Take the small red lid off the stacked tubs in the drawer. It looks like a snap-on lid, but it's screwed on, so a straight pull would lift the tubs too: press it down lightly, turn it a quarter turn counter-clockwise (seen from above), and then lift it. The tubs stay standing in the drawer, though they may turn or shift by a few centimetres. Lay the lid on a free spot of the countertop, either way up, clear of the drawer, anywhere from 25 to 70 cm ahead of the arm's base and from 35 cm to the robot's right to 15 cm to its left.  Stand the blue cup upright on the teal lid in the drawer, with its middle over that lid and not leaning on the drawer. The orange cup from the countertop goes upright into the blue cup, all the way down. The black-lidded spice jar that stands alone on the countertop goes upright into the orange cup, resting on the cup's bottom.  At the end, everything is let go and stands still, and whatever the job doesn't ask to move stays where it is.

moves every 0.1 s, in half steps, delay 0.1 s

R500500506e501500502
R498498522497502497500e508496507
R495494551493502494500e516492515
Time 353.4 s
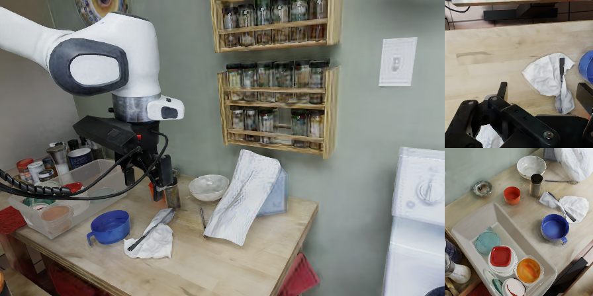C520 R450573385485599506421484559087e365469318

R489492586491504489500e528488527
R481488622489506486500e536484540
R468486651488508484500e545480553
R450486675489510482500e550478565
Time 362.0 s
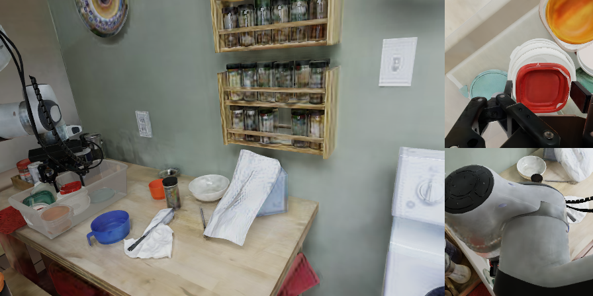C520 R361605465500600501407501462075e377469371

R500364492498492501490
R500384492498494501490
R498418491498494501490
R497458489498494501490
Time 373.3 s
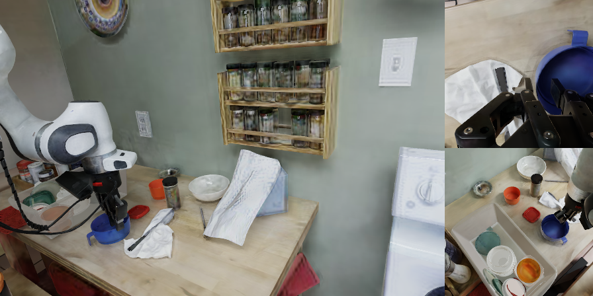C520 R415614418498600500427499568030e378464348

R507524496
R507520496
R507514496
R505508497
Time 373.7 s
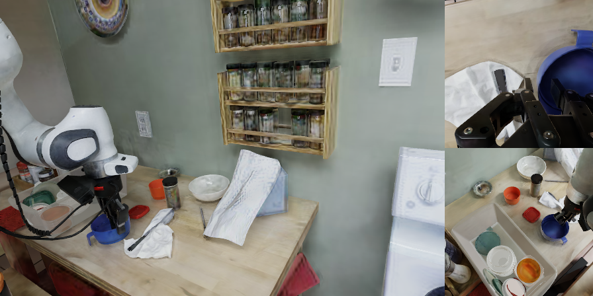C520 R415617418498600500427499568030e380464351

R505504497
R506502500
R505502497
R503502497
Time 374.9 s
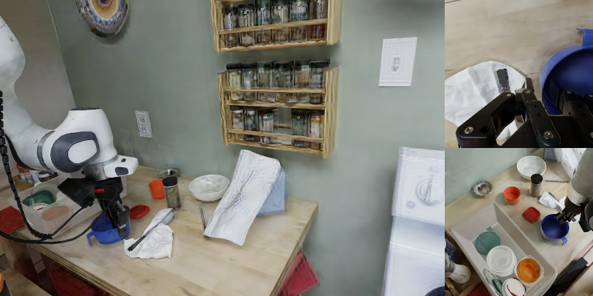C520 R416618417500600500427500568023e381464352

R498502501499498502481
R498502501499498502490
R498502499498500501495
R498458499498498501495
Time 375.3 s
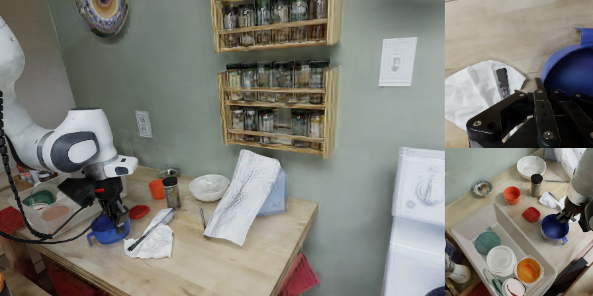C520 R416618418500600501427500568004e381464351

R498414499498498501495
R496372501498504501495
R496340505502512501496
R481330522504520499496
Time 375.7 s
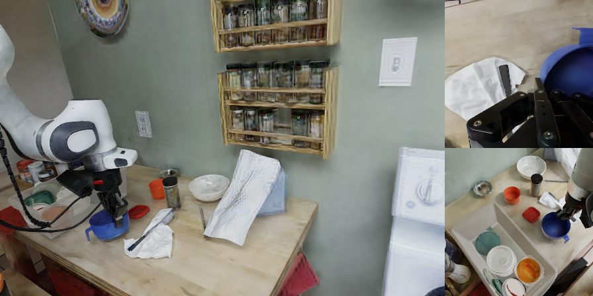C520 R416610418500600498427501569004e377464345

R467334534504526499496
R450370550502526501496
R440404563501524502496
R438436567499522504496
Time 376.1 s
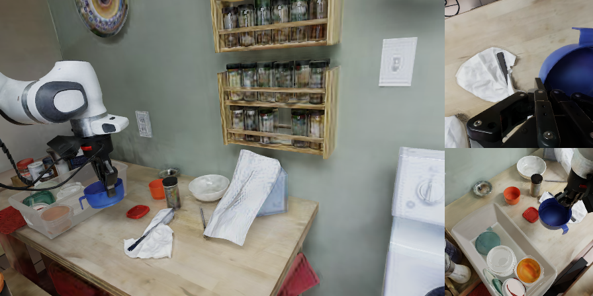C520 R413589423502600501435500576004e367466330

R437462573496522505496
R437476577496522505496
R436486583496520505496
R435492587496520507496
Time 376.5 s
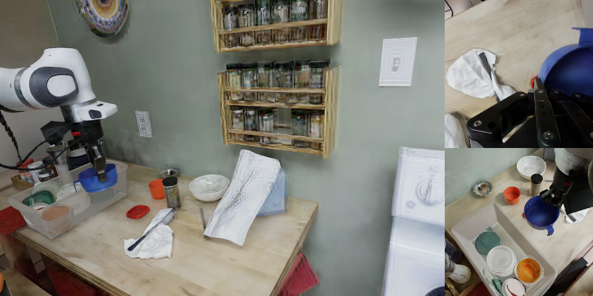C520 R405583433503600502443500582004e366466331

R434494589496522507496
R436496590496522507496
R435496591496522507496
R435496593496522507496
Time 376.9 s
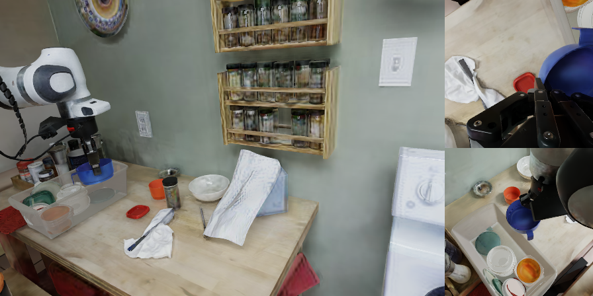C520 R397583444503600502451500587004e369464340

R437494592496520507496
R440494591494520505496
R446494584495518503496
R451494575495516503496
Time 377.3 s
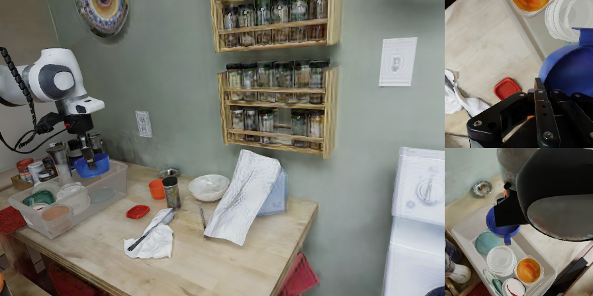C520 R388583457501600503460498592004e372464349

R456494564495514503496
R470494545493510502496
R477492537493508502496
R480492532493508502496
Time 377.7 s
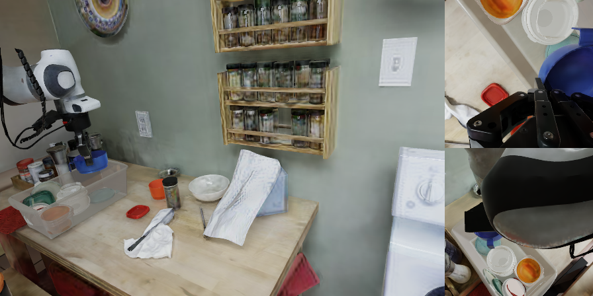C520 R383583465501600502466498594004e376465357

R481490530495508503496
R480490525496506501496
R481490523496504501496
R481490522496504501496
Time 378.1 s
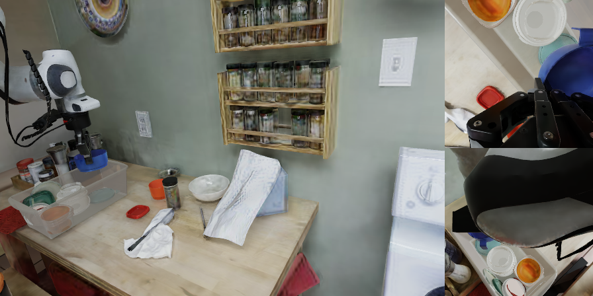C520 R381584469500600502469498595004e377466360

R483490522494504500496
R484490520494504500496
R487490517496504501496
R490490512
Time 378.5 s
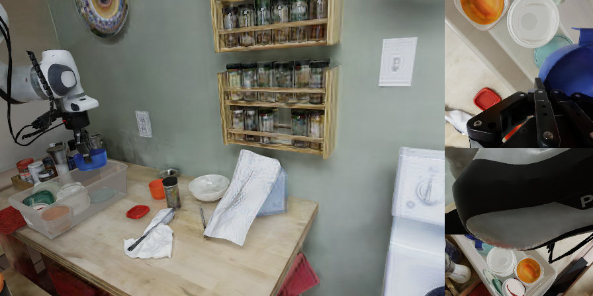C520 R379584471500600502471498596004e378466362

R494488507
R494488505
R494488505
R495490503
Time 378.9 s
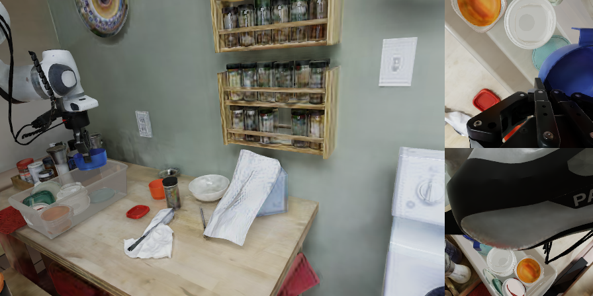C520 R378583472500600502472498596004e378467363

R497494503
R502498501
hold
R504502499
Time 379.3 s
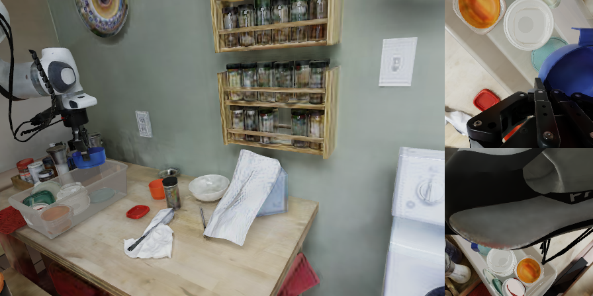C520 R377582472500600500472500596004e378467364

hold
hold
hold
hold
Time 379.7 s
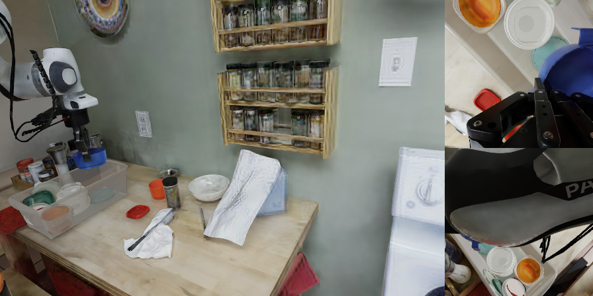C520 R378583472500600500472500596004e379467365

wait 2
R502528501
R504558501
R504580501
R501600502
R501606502
R501600502
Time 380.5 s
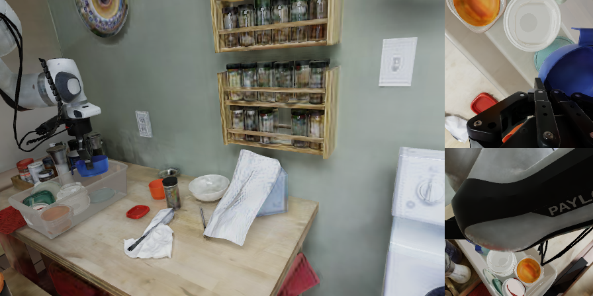C520 R378592472500600499471501596004e381469369

R501574502
R501562502
R501550502
R500546500
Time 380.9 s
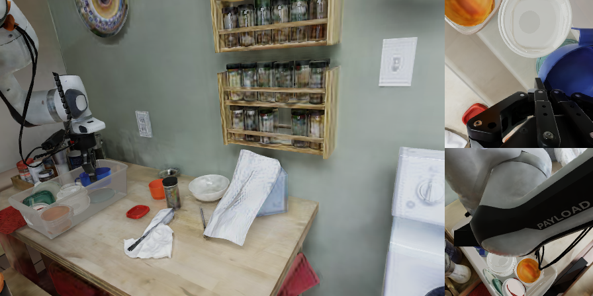C520 R378604473500600498471502596004e385472376

R501542498
R499538498
R499534498
R497530497
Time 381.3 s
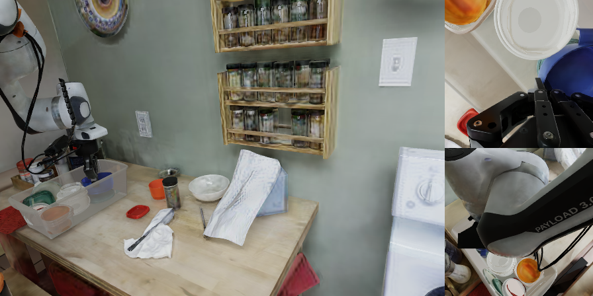C520 R379608473500600498472502596004e387473379

R497528497
R497528497
R499526498
R499520498
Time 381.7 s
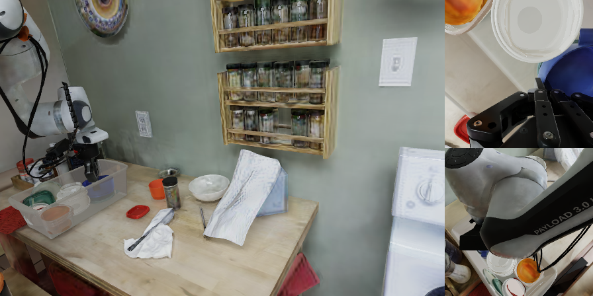C520 R378611473500600498472502596004e387474381

R499514498
R499510498
R499508496
R497508495
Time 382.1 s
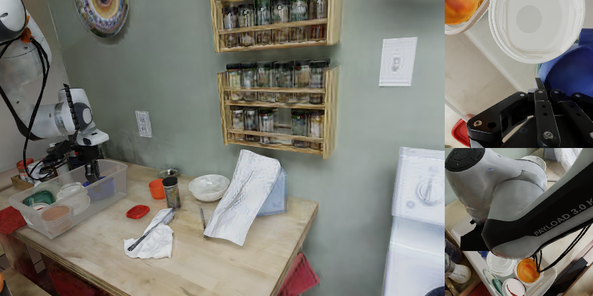C520 R378612473500600499472501596004e388475382

R498506493
R498504491
R500502492
R500502492
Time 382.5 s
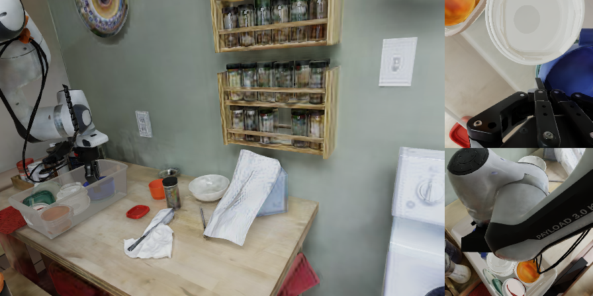C520 R378613474500600501472499596004e387475382

R500502492
R500500492
R500500492
R500500492
R500500494
R502500494
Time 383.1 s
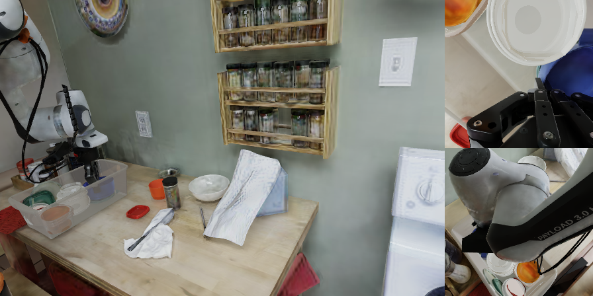C520 R378613473500600501472499596004e387474382

R501500496
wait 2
R501500498498500499514
R501500498498500499511
R501498498498500499510
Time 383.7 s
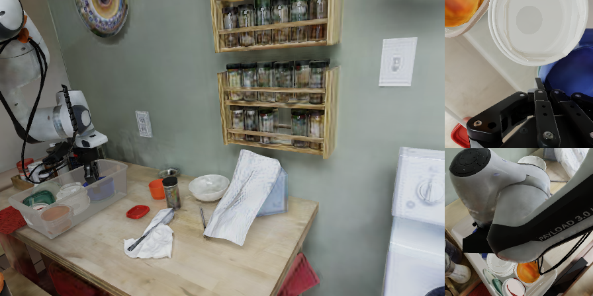C520 R378614472500600500472500596008e387474381

R502492509
R502446515
R502404515
R516368517502492501500
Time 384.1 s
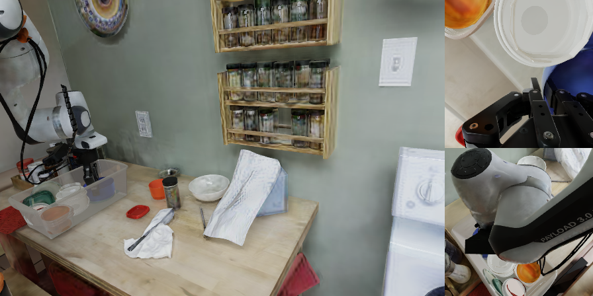C520 R378613471501600499472501596014e386474380

R525348516501482502500
R548374514503470503500
R567410512503464505500
R580458511500460506500
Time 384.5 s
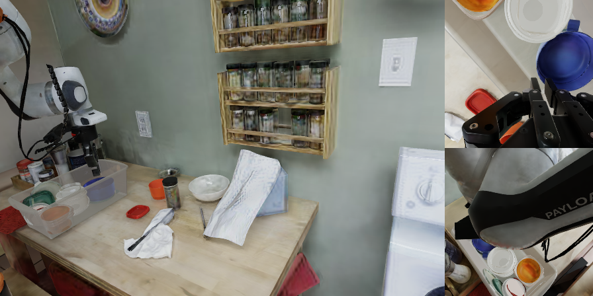C520 R385593473503600500463501593014e383469371

R587490515498458506500
R588510520500456508500
R587520524500456508500
R587526530500456506500
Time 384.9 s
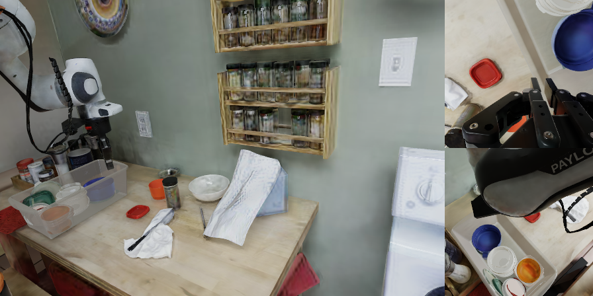C520 R399591471503600499445502584014e385469369

R587528536502456507500
R591530539503456505500
R594530542505454506500
R597530545505454504500
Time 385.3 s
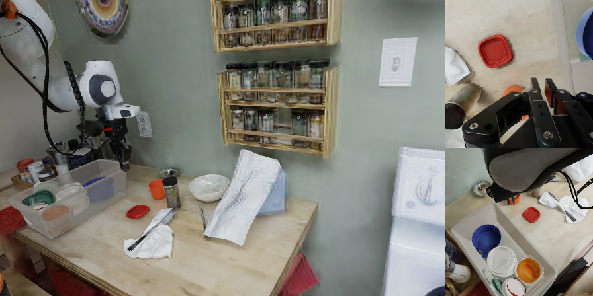C520 R410594472501600497432503573014e389470371

R597532545505454504500
R599532546505454504500
R593530544505458504500
R573526542508466502500
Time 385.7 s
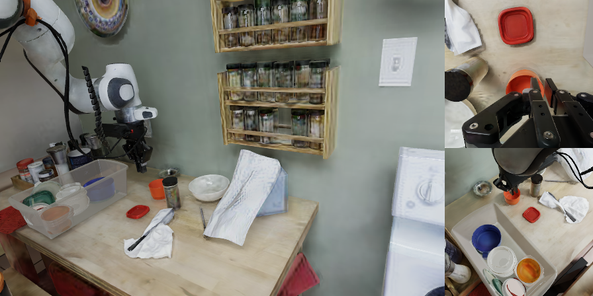C520 R423598473501600497418502558014e395473375

R563522542508474502500
R555520539508478502500
R551516538506480502500
R547514537506484502500
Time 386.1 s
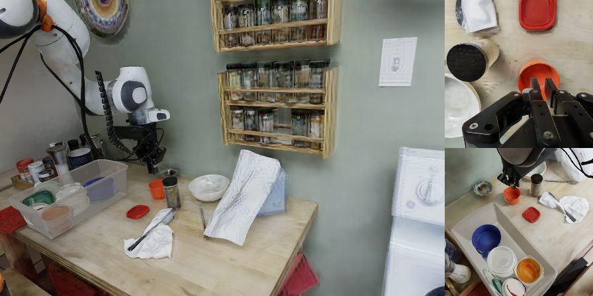C520 R431600474500600497412501548014e399475378

R544514534506486502500
R538514532506488502500
R535512529506488502500
R535512529506490500500
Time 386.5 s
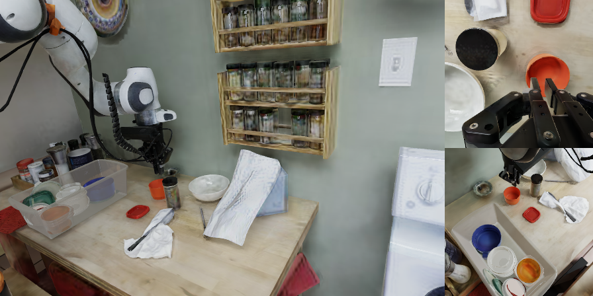C520 R436602475500600497410501543014e402477379

R535510529506490500500
R533510529506490500500
R527510529506492502500
R523508530506492502500
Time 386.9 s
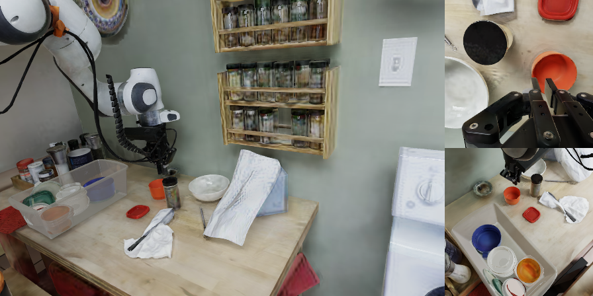C520 R438602476500600497409501541014e403477380

R519508528506494502500
R515506527506494502500
R515506525506494502500
R515506525506494502500
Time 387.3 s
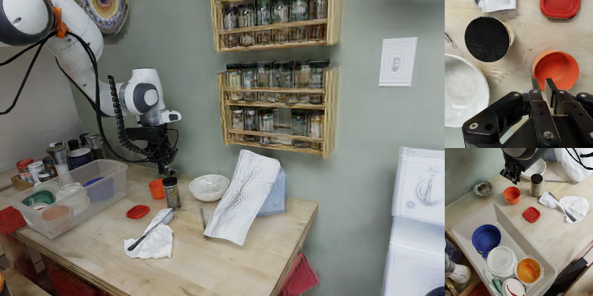C520 R439603476500600498409501540014e403478380

R512506522506496502500
R509506517
R503504511
R498500506
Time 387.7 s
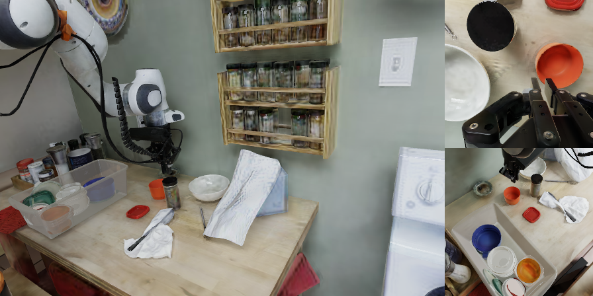C520 R441603479500600499408500539014e405479381

R495498503
R494496500
R494496498
R497498497
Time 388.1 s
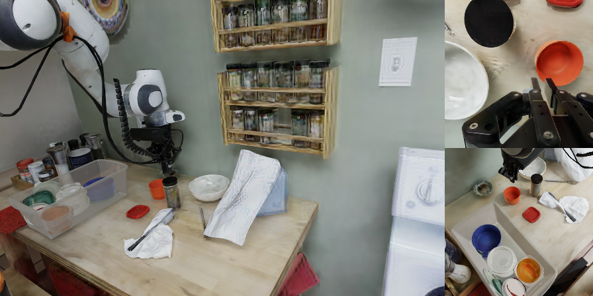C520 R441604480500600500408500538014e405479382

R497498495
R499498496
R497498495
R497498495
R497498497
R497498497
R494518486500502500516
R492534477500502500516
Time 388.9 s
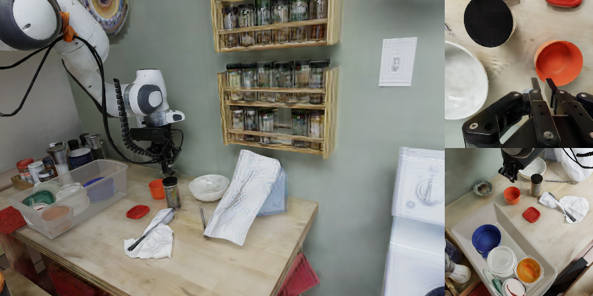C520 R441604480499600500408499538015e405479382

R491546472500502500514
R493548473499502498505
R497546480
R501540488
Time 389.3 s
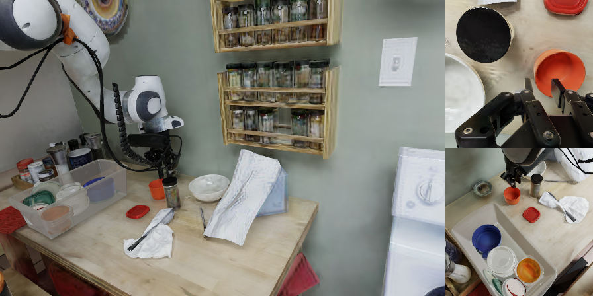C520 R439609477498600500408499538031e406480382

R506536495
R509534498
R508532500
R508532500
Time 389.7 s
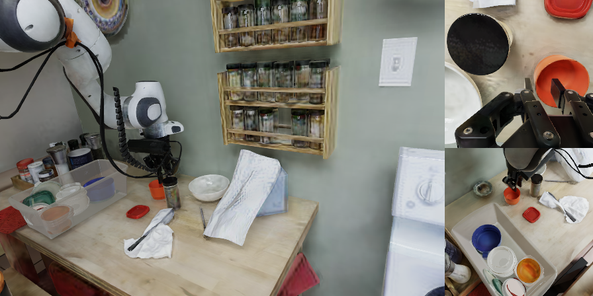C520 R439612476498600500408498538031e407480383

R508532500
R508528500
R508522500
R506516500
